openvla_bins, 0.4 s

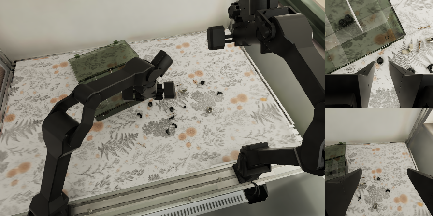R 208 -224 641, -15 -28 95, 98 -16 11, 86. L -50 -43 801, -2 22 98, 100 -5 3, 26. Camera 716, 0 -54 -84

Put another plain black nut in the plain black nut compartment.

128 128 128 128 128 128 255 128 137 143 128 124 122 78
